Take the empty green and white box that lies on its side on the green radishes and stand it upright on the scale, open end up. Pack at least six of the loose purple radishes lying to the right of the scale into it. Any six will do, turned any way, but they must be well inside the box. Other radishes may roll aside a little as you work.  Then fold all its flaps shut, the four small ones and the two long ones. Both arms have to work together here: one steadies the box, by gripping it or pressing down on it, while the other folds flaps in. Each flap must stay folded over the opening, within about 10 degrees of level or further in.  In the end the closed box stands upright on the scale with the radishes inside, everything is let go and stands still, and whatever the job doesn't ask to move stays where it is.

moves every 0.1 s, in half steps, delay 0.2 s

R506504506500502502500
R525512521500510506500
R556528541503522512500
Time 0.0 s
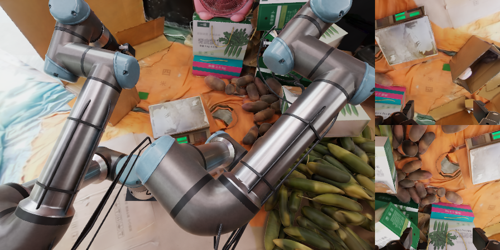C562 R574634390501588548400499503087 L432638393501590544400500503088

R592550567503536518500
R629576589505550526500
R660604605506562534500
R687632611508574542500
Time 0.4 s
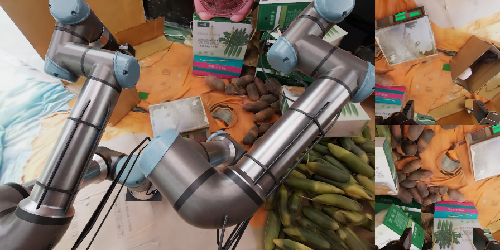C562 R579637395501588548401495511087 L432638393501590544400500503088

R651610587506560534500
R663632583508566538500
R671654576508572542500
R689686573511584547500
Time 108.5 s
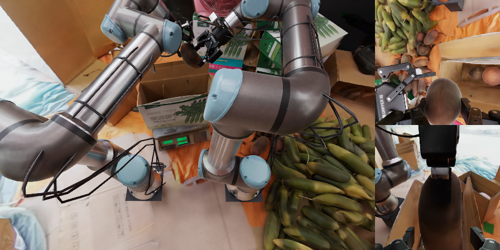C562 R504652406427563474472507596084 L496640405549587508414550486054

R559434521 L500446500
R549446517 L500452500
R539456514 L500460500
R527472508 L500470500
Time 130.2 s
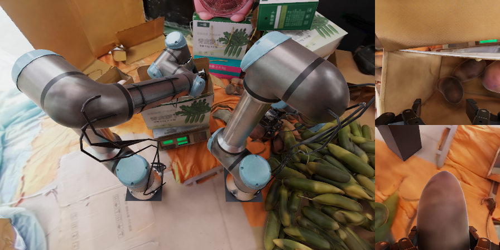C562 R590743369468592476434497575071 L507702409527596505405528484070

R423398562478518529490 L494424498500500496518
R420396565478518529490 L492422498500502496518
R418392567476520531490 L490420497500502496507
R408382573474522536490 L486412497502502494500
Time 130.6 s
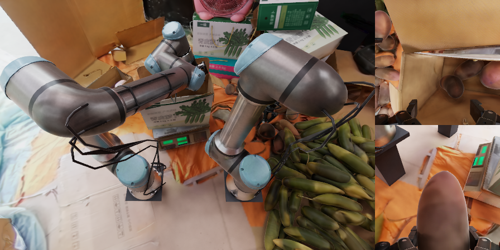C562 R579729377453583471441496581071 L506692409528596505406529484084

R400372580472524540490 L484404495502500492500
R397368582472524540490 L480400493502500492500
R419398563478518531490 L484422495502500494500
R417396563478518531490 L482422493502500492500
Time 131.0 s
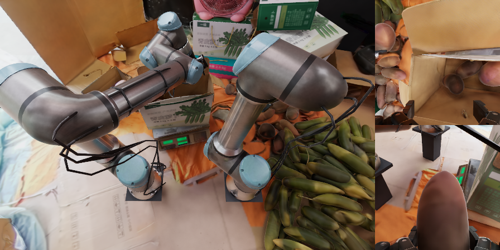C562 R569716386439572467449496586071 L505682408531595505406531484087

R411394559478518529490 L480420493502500492500
R397384560478518529490 L475412491501500490500
R383378557478518529490 L473404492501500488500
R373374551480516527490 L471400492501500488500
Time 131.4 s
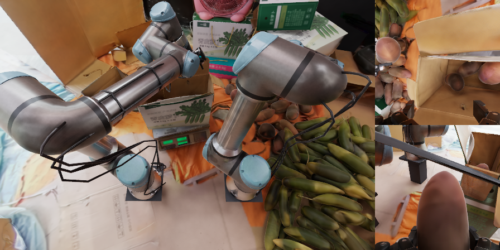C562 R559703394428560467457498590071 L503672408534594506407534484087

R400404536485512521490 L478422493501500490500
R393404526487510517490 L478420493501502490500
R389404520489508515490 L477418491501502490500
R375396517491508515490 L475410491501502490500
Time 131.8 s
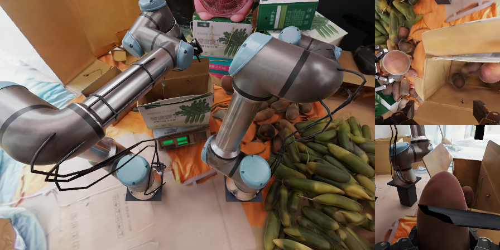C562 R545689400419549467463501593071 L500661407538592506409539484087

R363388514491508515490 L473404492501500490500
R354384512491508515490 L471400492501500488500
R386410509493506510490 L478422493502500492500
R384410509493506510490 L478422493501500490500
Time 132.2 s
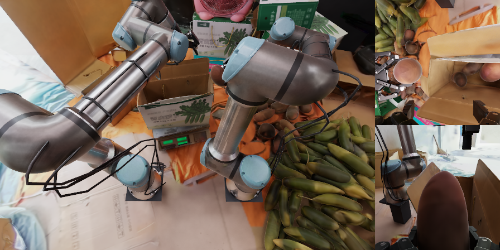C562 R531677402415542468466503594071 L497651406542591507411542485087

R382408509491506513490 L477420491501500490500
R372400509491508513490 L475412491501500490500
R376402509491508513490 L475414491501500490500
R384408509493508510490 L475420491501500490500
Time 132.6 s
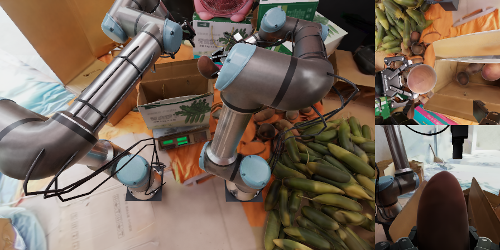C562 R516666403412537469469505595071 L494641405546589508413546485087

R414434505494506508490 L482442495502500494500
R444456503496502506490 L488462497
R468474502 L494478498
R484486501 L498488498
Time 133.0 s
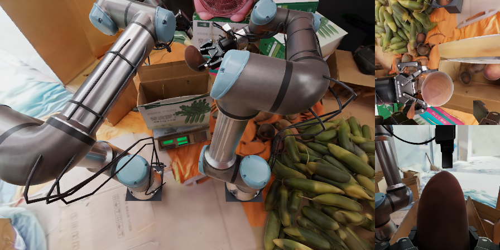C562 R503655404410532471472507596071 L491632404549587508414550485087

R492494500 L498494498
R496498500 L500496500
hold
hold
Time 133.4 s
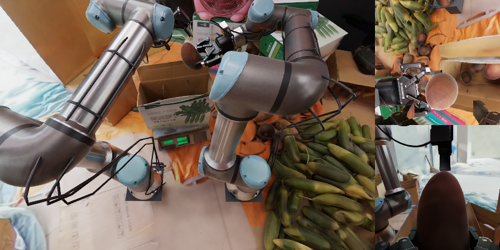C562 R500653405409531471472507596071 L491630404549587508415550485087

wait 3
L506512500
L510520501
L516530501
L518536501
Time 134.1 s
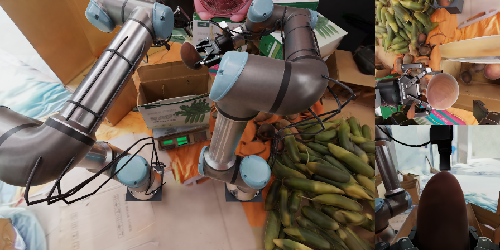C562 R500653405409530471471507596071 L491630404549587508415550485087

L520540503
L520540503
L522540503
L522540503
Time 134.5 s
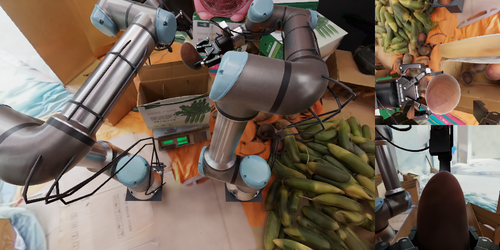C562 R500653405409530471471507596071 L493633404549587509415550486087

L522542503
L522542503
L516532501500500500460
L510522499500500500460
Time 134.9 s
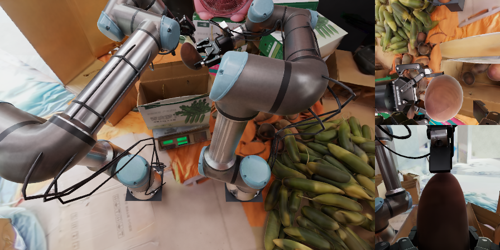C562 R500653405409530471471507596071 L496638405549587509415550486087

L506514500500500500460
L502508500
L500504500500500500460
L500502500500500500460
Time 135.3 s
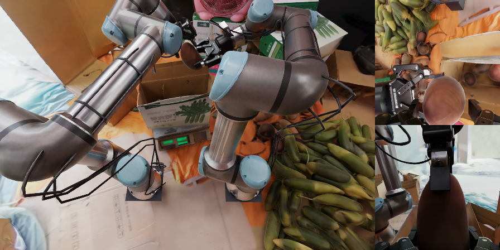C562 R500653405409530471471507596071 L497641405550586509415550486069

R500498500500500500517 L498502498500500500460
R500498500500500500517 L498500498498500500460
R510492503500500500517 L498494498
R520486507500500500517 L498486498
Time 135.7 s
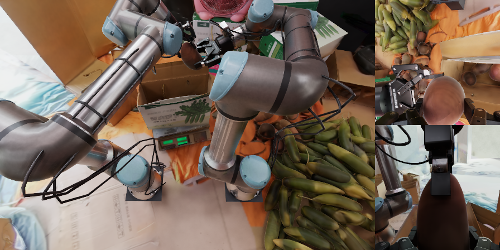C562 R500653405409531471471507596071 L497641405550586509415550486063

R531480510500500500514 L498480498
R537478512 L500470500
R539478514 L500470500
R567458522 L500448500
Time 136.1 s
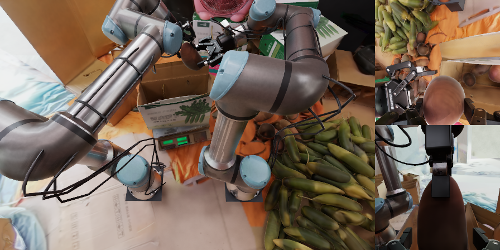C562 R502651405409531471471507596087 L497641405549587508415550485063

R594436533 L500430500
R606428536 L500420500
R610424536 L500418500
R590438529 L498430500
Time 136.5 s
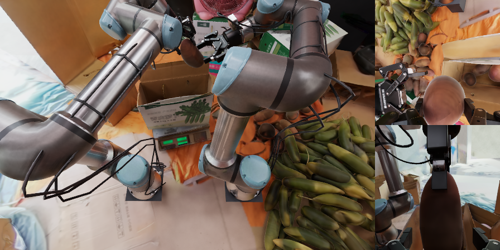C562 R509647407409530471471507596087 L497636405549587508415550485063

R569452522 L498444500
R545470513 L498460500
R527484508 L500474500
R514492505 L500484500
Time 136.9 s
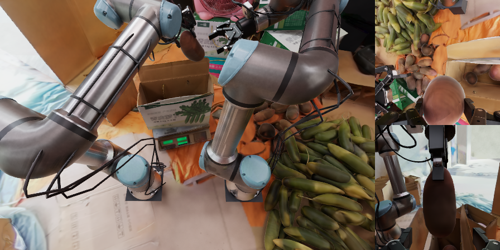C562 R520639411409530471471507596087 L497628405549587508415550485063

R508498504 L500490500
R504500502 L500492500
L500494500
L500494500
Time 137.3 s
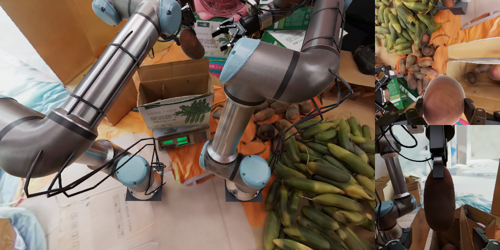C562 R522637412409530471471507596087 L497626405549587508415550485063

L500496500
hold
hold
hold
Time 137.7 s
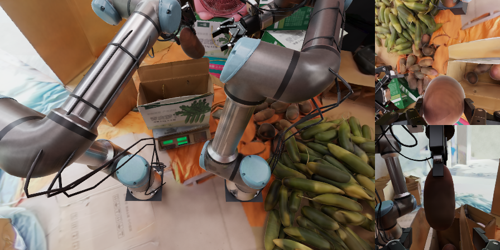C562 R523637412409530471471507596087 L497625405550587508415550485063

hold
R500504502
R504518506502498496500
R513538513504496494500
R521564525505494490500
R532590534509490485500
R541618546511488479500
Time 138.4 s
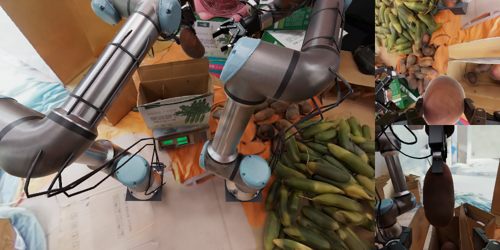C562 R523639413410532470471507595087 L497625405550586508415550485063

R549644555513484475500
R558668565514482471500
R566690572518482467500
R573708580520480465500
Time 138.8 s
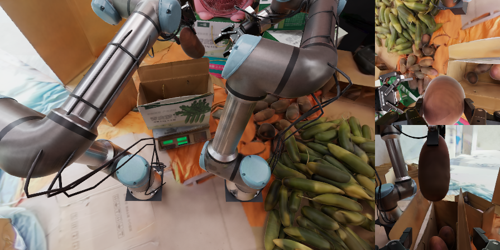C562 R528652418414540468467505594087 L497625405550586508415550485063

R579724586522480461500
R581734591522482457500
R564682572516486467500
R566686576518488465500
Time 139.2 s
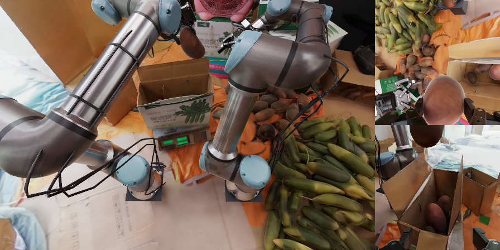C562 R536676427424554465460502591087 L497625405550586508415550485063

R569692578520488463500
R575712588522488459500
R581724593525488454500
R584728597525490452500
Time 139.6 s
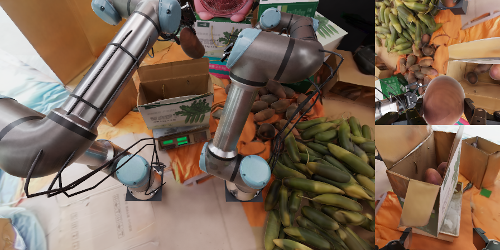C562 R545700437435568466455502589087 L497625405550587508415550485063

R582722597527492452500
R579712594525494452500
R575698588525496454500
R569682580526498456500
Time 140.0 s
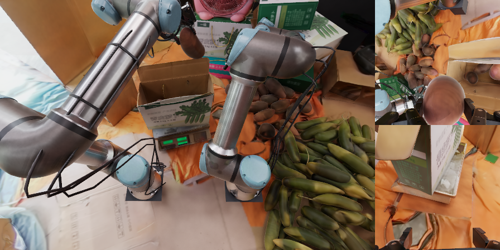C562 R555727448451583471451501587087 L497625405550587508415550485063

R562662573524500461500
R556642565522500465500
R547622555520502469500
R541600546517502475500
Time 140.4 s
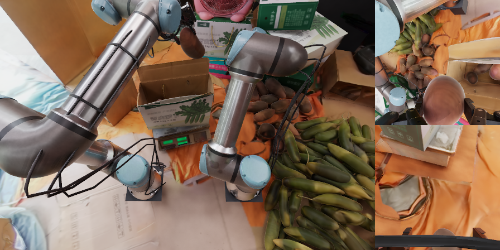C562 R564749458468593480450501587087 L497625405550587508415550485063

R530580536513502479500
R521556525509502485500
R513536515505500490500
R506520508504500494500
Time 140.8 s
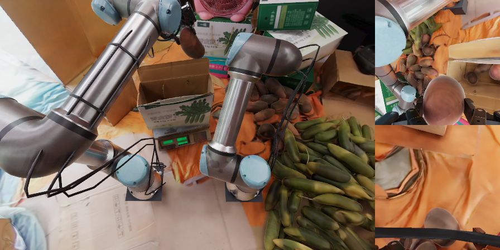C562 R569762464479597487451500587087 L497625405550587508415550485063

R504512504
R502506502
R500504500
hold
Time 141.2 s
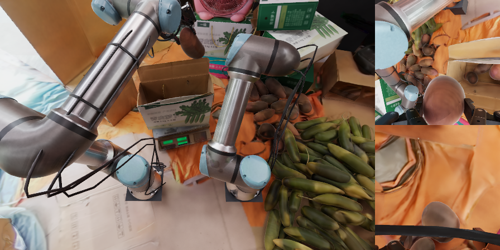C562 R570765466482598490451500587087 L497625405550587508415550485063

hold
L502536508498500506490
L511632525493498520490
L516760539488498543490
L514744535490498539490
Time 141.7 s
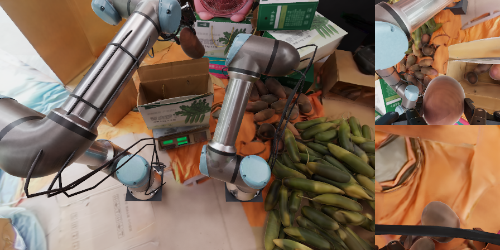C562 R570766466482598490451500587087 L497626405549587508414550485063

L505830524487500555490
L499754512490500543490
L482806493491502555490
L481730489494502542490
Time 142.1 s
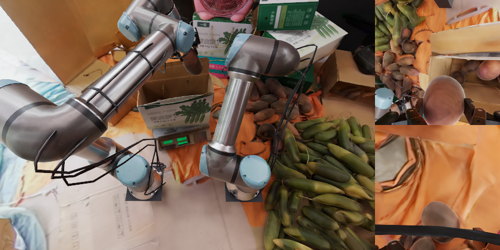C562 R570766466482598490451500587087 L499656409534594504408534483063

L466750474497502546490
L464712470498504540490
L469658476498502530490
L477602481499502520490
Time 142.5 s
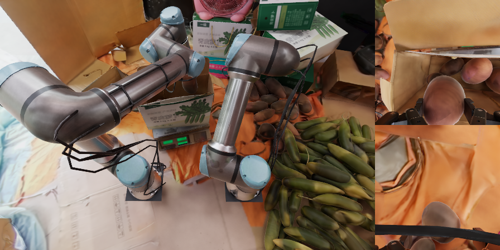C562 R570766466482598489451500587087 L497687408515599501403515483063

L485556489499502512490
L492528494500500506490
L496516496
L498508498
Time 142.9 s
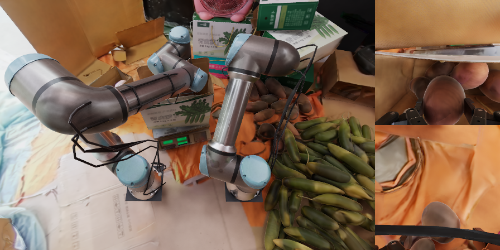C562 R570766466482598489451500587087 L494702406505600501402505483063

L500506500
hold
hold
hold
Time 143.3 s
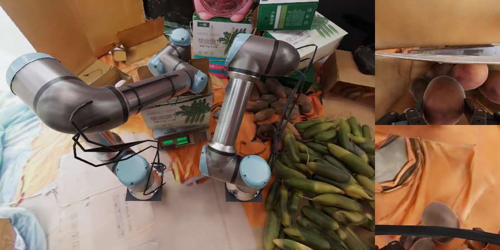C562 R570766466482598489451500587087 L494703406504600501401504483063

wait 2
R500502500
L500500500
R500506500 L500502500
R500508498 L500504500
R498510498 L500506500
R498512498 L500506500
R498514496 L498508500
R498514496 L498508498
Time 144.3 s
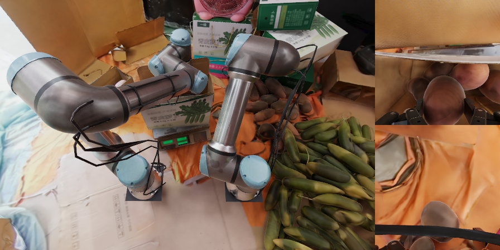C562 R570766466482598490451500587087 L494703406504600501402504483063

R496514494 L498508498
R496514494 L498510498
R496512494 L498508498
R496512494 L498508500
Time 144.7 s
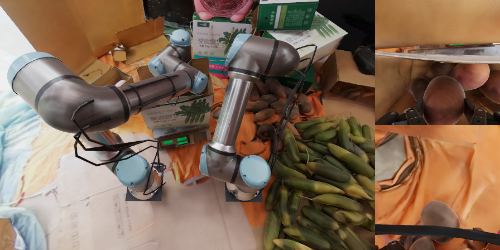C562 R570767466482598490451500587087 L494704406504600501402504483063

R496512496 L498508500
R496512496 L498508500
R496512496 L498508498
R496514496 L500508498
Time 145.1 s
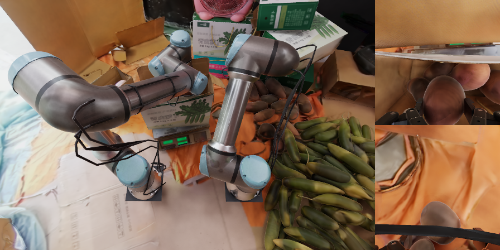C562 R570768466482598490451500587087 L494705406504600501402504483063

R496514496 L500508498
R496514494 L500510498
R496514494 L500510498
R496514494 L500510498
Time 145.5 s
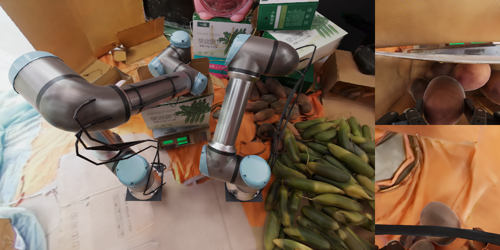C562 R570769466482598490451500587087 L494705406504600501402504483063

R496514494 L498510498
R496512496 L498508498
R496512496 L498508498
R496512496 L498508500
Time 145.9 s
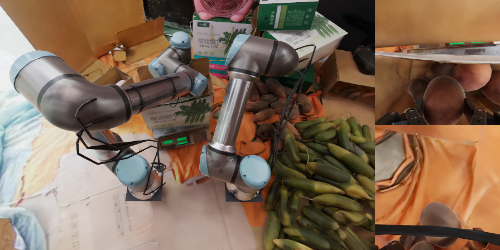C562 R569770466482598490451500587087 L494706406504600501402504483063

R496512496 L500508500
R496514496 L500508500
R496514494 L500508498
R496514494 L498508498
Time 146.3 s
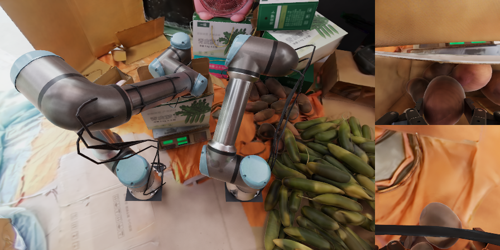C562 R569770466482598490451500587087 L494707406504600501402504483063

R496514494 L498508498
R496514494 L498510498
R496514496 L498510498
R496514496 L500510498
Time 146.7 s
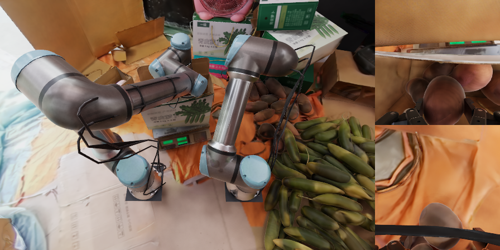C562 R569771465482598490451500587087 L494708406504600501402504483063

R496512496 L500508500
R496512496 L500508500
R496512496 L498508500
R496512496 L498508498
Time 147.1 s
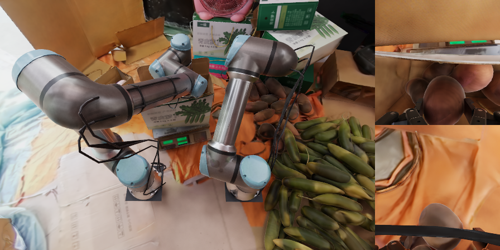C562 R569772465482598490451500587087 L494709406504600501402504483063

R496514496 L498508498
R496514494 L498508498
R496514494 L498508498
R496514494 L498508498
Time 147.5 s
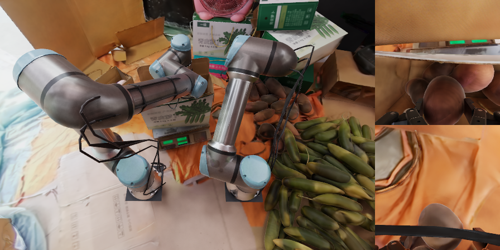C562 R569773465482598490451500587087 L494709406504600501402504483063

R496514494 L498510498
R496514496 L500510498
R496514496 L500510500
R496512496 L500508500
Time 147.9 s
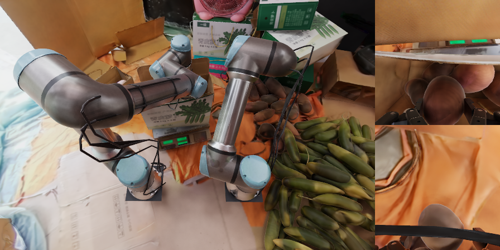C562 R569774465482598490451500587087 L494710406504600501402504483063

R496512496 L498508500
R496512496 L498508498
R496512496 L498508498
R496512496 L498508498
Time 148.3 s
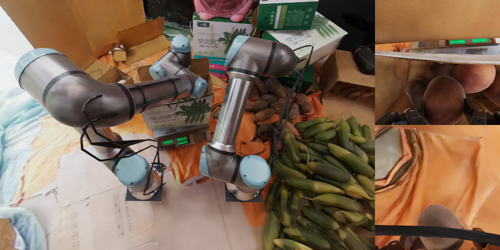C562 R568775465482598490451500587087 L494711406504600501402504483063

R496512496 L498508498
R496514494 L498508498
R496514494 L500508500
R496514494 L500508500
